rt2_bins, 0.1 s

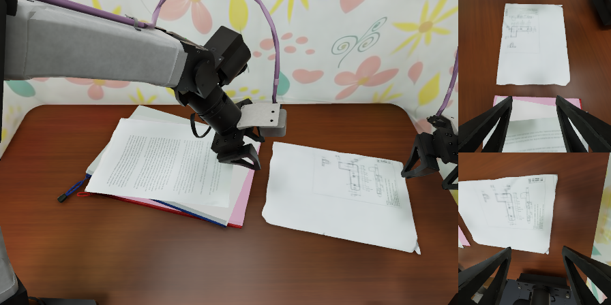R 241 -343 103, 1 20 -98, -16 -97 -20, 74. L 295 -38 94, -11 -61 -79, -99 16 1, 63. Camera -13 8 520, 58 2 -81, 3 -100 0

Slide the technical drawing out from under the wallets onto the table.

0 128 128 128 128 128 128 40 128 128 128 128 128 128 76
